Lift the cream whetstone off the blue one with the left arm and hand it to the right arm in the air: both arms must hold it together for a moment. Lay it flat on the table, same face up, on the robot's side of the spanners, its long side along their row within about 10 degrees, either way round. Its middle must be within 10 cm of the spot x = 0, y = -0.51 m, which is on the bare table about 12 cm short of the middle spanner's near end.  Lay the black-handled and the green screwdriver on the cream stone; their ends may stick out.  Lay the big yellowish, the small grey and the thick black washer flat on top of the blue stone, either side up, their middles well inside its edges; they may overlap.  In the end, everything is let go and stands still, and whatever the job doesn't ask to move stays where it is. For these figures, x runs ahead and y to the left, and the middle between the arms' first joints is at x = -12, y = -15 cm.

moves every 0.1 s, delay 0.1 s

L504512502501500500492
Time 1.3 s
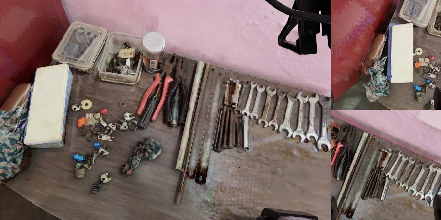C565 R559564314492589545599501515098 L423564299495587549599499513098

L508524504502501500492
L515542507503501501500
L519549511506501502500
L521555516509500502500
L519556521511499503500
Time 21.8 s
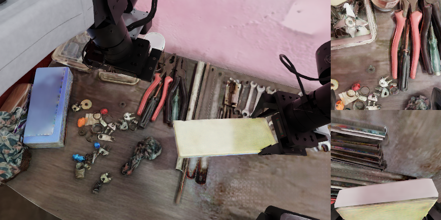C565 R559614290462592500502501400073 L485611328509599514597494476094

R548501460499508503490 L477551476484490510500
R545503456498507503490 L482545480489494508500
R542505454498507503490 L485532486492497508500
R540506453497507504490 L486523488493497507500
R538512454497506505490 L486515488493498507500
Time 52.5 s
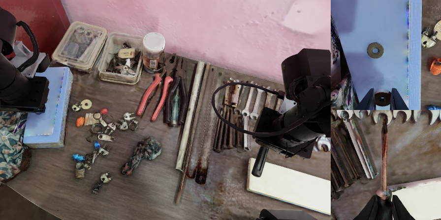C565 R569622287508599510590497457016 L434623309499600506600502495017

R565497469504485498490 L501515498497502499500
R563498473504483497490 L501514497496502499500
R562500477504481495490 L501513497496502499500
R546511487504481495490 L501513498496502499500
R533520496504482495490 L501512498496502499500
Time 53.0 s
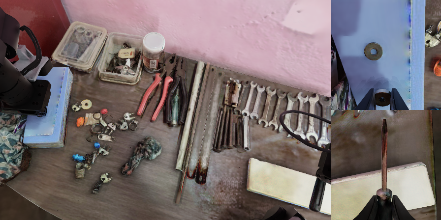C565 R595624271507599509590498457016 L434625308499600505600502494017

R513522501503485497490 L501512497496502499500
R500521500501489500490 L501512497497502499500
R495513500501493501490 L501512497497501499500
R494508499501496502490 L501512497497501498500
R495504500501497501490 L501510499497501498500
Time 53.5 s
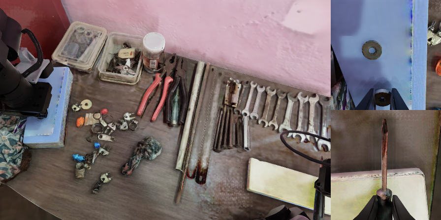C565 R594633268502600507595500468016 L434626307499600503600501494017

R496503500501498501490 L501511499497501498500
R497502501 L501510499497501498500
R497502501 L501510499497501499500
R497502501 L501509499497501499500
R497502501 L501509499497501498500
R497502501 L501509499497501499500
R497502501 L501509499498501498500
R497502500 L501509499498501498500
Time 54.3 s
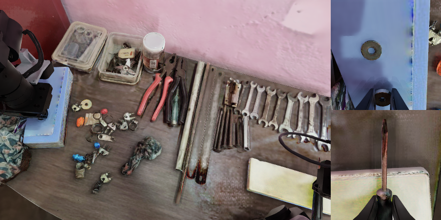C565 R594634268502600507595500468016 L434627307499600503600501494017

R497502500 L501509499498501498500
R497502501 L501508499498501499500
R497502501 L501508499498501499500
R497502501 L501507499498501499500
R497502500 L501507499
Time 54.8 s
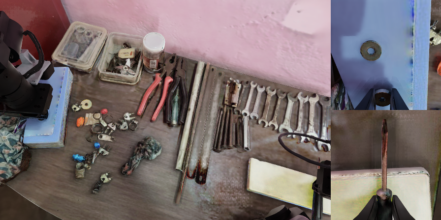C565 R594634268502600507595500469016 L434628307499600502600501493017

R497502500 L501507500
R497502500 L501507499
R497502501 L501506499
R497502501 L501506499
R497502501 L501506499
R497502500 L501506499
R498502500 L501506499
R497502500 L501506499
R497502501 L501505499
R497502501 L501503500
R497502501
R497502500
R497502500
R497502500
R497502501
R497502501
R497502500
R498502500
R497502500
R497502501
R497502501501499501514 L501502500499500499522
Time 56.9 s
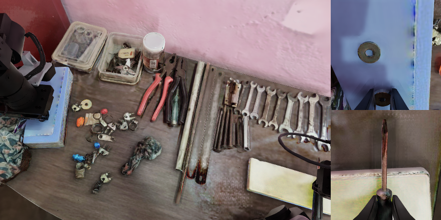C565 R594634268502600507595500469016 L434629307499600501600501493017

R497502500501500501513 L500501500499500499522
R498502500501500501511 L501502500499500499514
R501497503 L504502499
R501497503 L504502499
R502497503 L504502499
R502497503 L503482504502501499500
R502497503 L503463510505501499500
R510479510505500496500 L511450516505509499500
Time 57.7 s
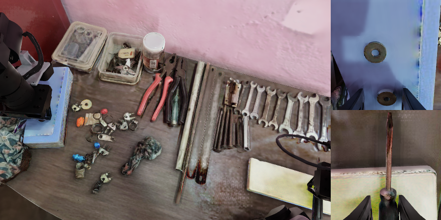C565 R593635267501600506595501469028 L433627308498600501600502493037

R518460516508500493500 L519443519505517499500
R514442519508499492500 L532459518501529499500
R505433517506499494500 L543478515497538499500
R472451520501498500500 L545498514494542500500
R443471525496498505500 L543506513493542500500
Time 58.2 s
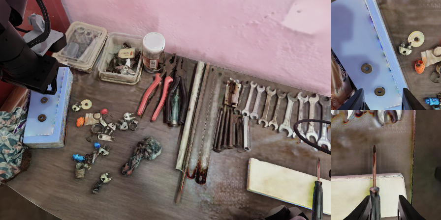C565 R597617275510598515596494472028 L444614319499600506591503460037

R425492527493499507500 L534515511495535500500
R427498526492504506500 L527522509497529500500
R433501528493509503500 L517526505499519500500
R436502531493511502500 L510527505501511500500
R440499538496512500500 L505517503501505499500
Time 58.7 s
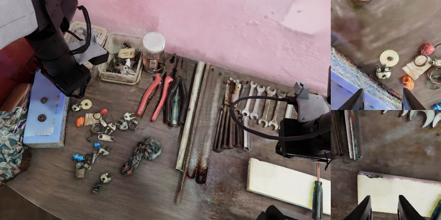C565 R564619287498600502599502489028 L453625321499600498573499431037

R443495546500511499500 L503506504502502499500
R444493552503510498500 L504499505503501499500
R442493554504508498500 L503497502
R440493554504507498500 L503497501
R440494553504505499500 L503497500
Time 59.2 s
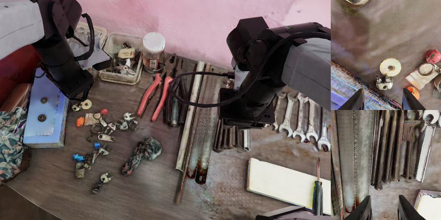C565 R539621303500600495599500489028 L453628322500600500572500430037

R443495550504504499500 L503496500
R445496546503503499500 L503496499
R455503538502503499500 L503496499
R464510529501503499500 L503496499
R482517515500503499500 L503496499
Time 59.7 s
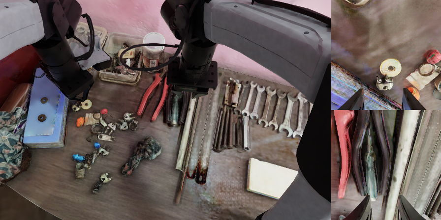C565 R517624321500600497600500491028 L453628322500600500572500430037

R492519509501503499500 L503496499
R496511507503503500500 L503496500
R497505505503502500500 L503496500
R498501505502502500500 L503496500
R498500504 L503496500
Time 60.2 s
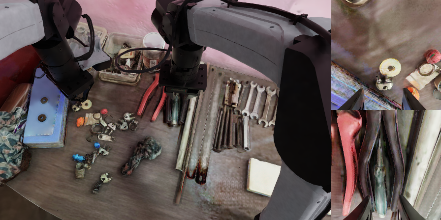C565 R516629322500600496599500490028 L453628322500600500572500430037

R498499503 L503496500
R498499503 L503496500
R499499503 L503496500
R499499503 L503496500
R499499503 L502496500
R499500503 L501496500
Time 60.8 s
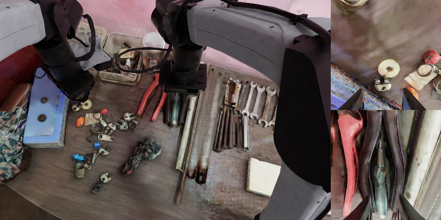C565 R516629322500600496599500490028 L454628322500600499571500430037

R499499503 L500496500
R498499502 L500497500
R498499502 L500498500
R498499503
R499499503
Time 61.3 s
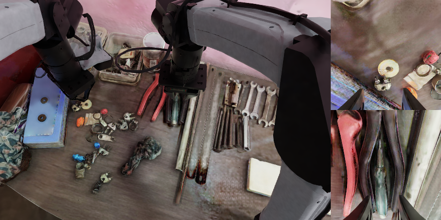C565 R516629322500600496599500489028 L454627322500600501571500430037

R498499503
R498499503
R498499503
R498499503
R498499503
R498499503501501499489 L503510501501500500500
R499499503501501499489 L506520503
R497505506502500500494 L506525503
R496512510504500501500 L505527506
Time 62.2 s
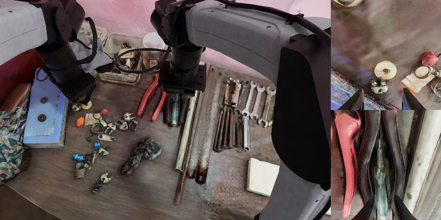C565 R516630322500600495599499488018 L455630321500600501571500429037

R497517509503500500500 L502527505
R499520505 L500528504
R500519502 L500526502498500501500
R501516500 L500525500497500501500
R501511500 L499522500497500501500
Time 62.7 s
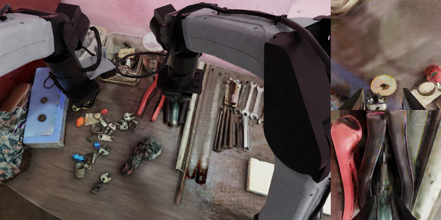C565 R515636323500600496599500488018 L456635322500600502571501430037

R501508500501500499500 L499520498497500501500
R501506500 L499513500
R502506500 L499508502498500501500
R501503500 L499508502
R501501500 L499508502
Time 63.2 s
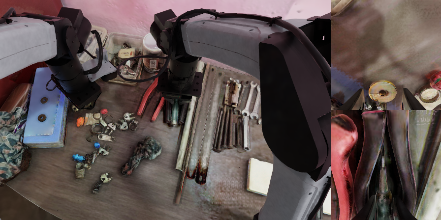C565 R515638323500600497599500488018 L456637321500600502571501430037

L499508502
L499508502
L499508502
L499506502
L499504502
L499501502
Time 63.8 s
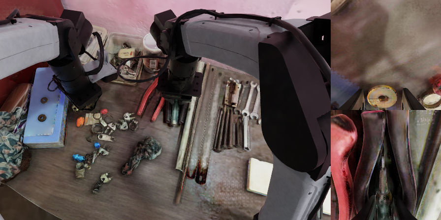C565 R515638323500600497599500488018 L456638321500600500571500430037

hold
hold
hold
hold
hold
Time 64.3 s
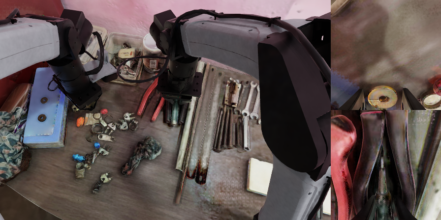C565 R515638323500600497599499488018 L456639322500600500571500430037

hold
hold
hold
R500500500500500500490 L500501500500500500482
R501500501500500500490 L501501500500500500482
R501500501500500500494 L501501500500500500490
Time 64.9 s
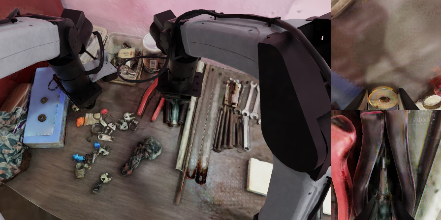C565 R515638323501600497599499488015 L456639322500600500571500430027

R501500501500500500494 L501501500500500500494
R500500501500500500494 L501501500500500500494
L501501500500500500494
hold
L501501500500500500504
R500482502501500501490 L503496503501500499500
R499463503502500501490 L506492506502500499490
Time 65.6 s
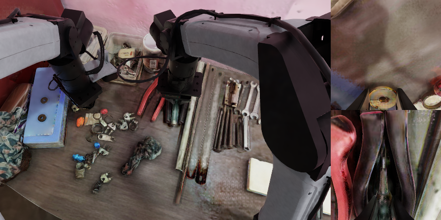C565 R515638323501600497599499488015 L456639322500600500571500430027

R502445503503500502490 L508489507
R505431501505501502490 L509486507502500499504
R527441485505502501490 L505475502
R546456470504504501490 L502465497
R565479455501505499490 L498450495498499500490
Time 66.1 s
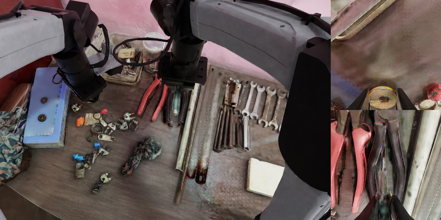C565 R519621322498600503599502486015 L459634325500600503571502429027

R572494449499505497490 L496437495
R569501449500503497490 L476439502502499500504
R565502452501502498490 L455447505503499500500
R563499456503501499490 L438469506503500500500
R562497459504501500490 L431486508503501501490
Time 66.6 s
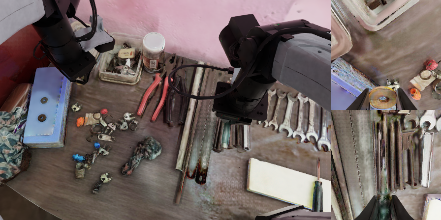C565 R548622299502600498596498474014 L449618331500600506573504432027

R561496460505500499490 L447505504502503501490
R560497459505498499490 L464517503501505501504
R556501463505496498490 L482524501500506500500
R553504465504495498490 L492527496497505500490
R535516476502492499490 L497521494497504500490
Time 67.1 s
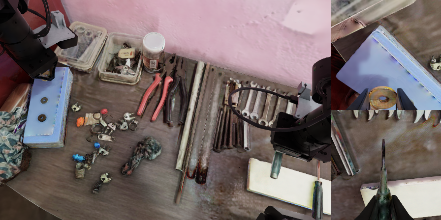C565 R574622283503600504592498462014 L435624331499600505572504431027

R520525485502491500490 L497513495498502499504
R503527492501489501490 L497508494
R497523495500492502490 L497507494498501499500
R495516496500495503490 L497507493498501499490
R494512496499497503490 L497506494
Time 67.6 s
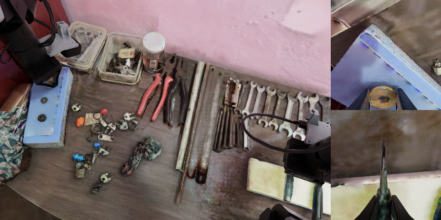C565 R578632276502600498595498467014 L435628331499600502572502430027

R494508496500498503490 L497505494498501499504
R494506496500498503490 L497504494
R496503498501498502490 L497503494
R496502499501498502490 L497502494498501499490
R496502499501498502490 L497502494
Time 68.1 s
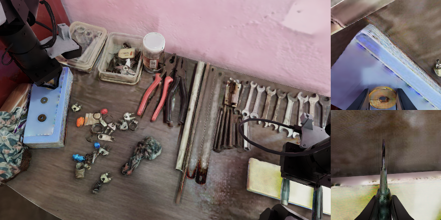C565 R577634275501600496595498468014 L435629330499600502572502430027

R496502499501498502490 L497502494498501499504
R496502499 L497502494
R496502499 L497502494498501499490
R496502499 L497502494
R496502499 L498502494498500500504
